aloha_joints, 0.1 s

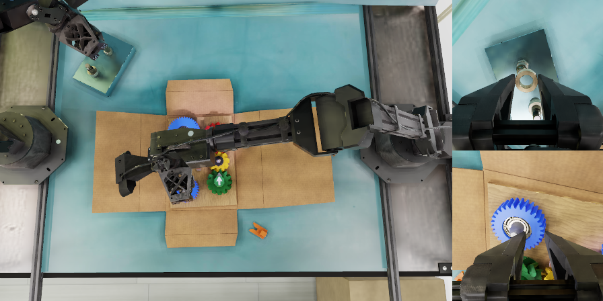R joints 5 48 -36 12 82 -8, -88 67 42, -20 -9 -98, 96 17 -21, 20. L joints 53 -16 44 -4 43 11, 240 277 115, 23 -22 -95, -71 -70 -1, 24. Camera -160 -29 823, 18 0 -98, 0 -100 0
[0.932, -0.274, 0.766, -0.077, 0.744, 0.199, 0.38, 0.082, 0.840, -0.632, 0.211, 1.434, -0.141, 0.31]

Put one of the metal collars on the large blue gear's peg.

[0.789, -0.294, 0.767, -0.064, 0.749, 0.165, 0.00, 0.081, 0.789, -0.664, 0.207, 1.479, -0.123, 0.30]
